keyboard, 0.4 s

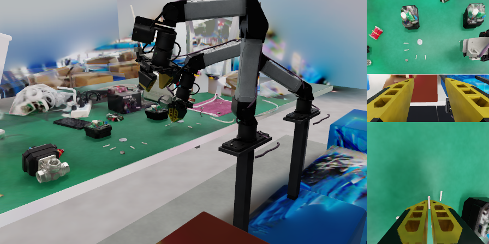R -37 372 1203, -32 94 -10, -79 -20 58, 3. L -94 198 1000, -26 93 26, 67 -2 74, 57. Camera 407, 0 30 95, 100 0 0

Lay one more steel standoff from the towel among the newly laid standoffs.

R> r1 x3 L> x1
